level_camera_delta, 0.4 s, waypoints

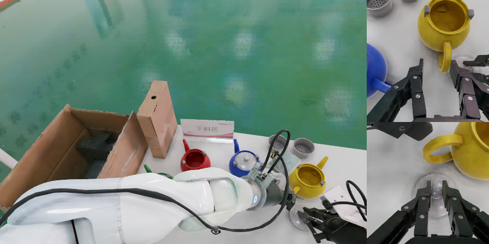R 263 697 224, -29 76 58, 90 0 44, 17. L 208 639 276, 55 76 35, 62 -9 -78, 39. Camera 734, -10 75 66, 99 13 0

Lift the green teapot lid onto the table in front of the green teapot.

R501503500499501500523 L502498500500500499501
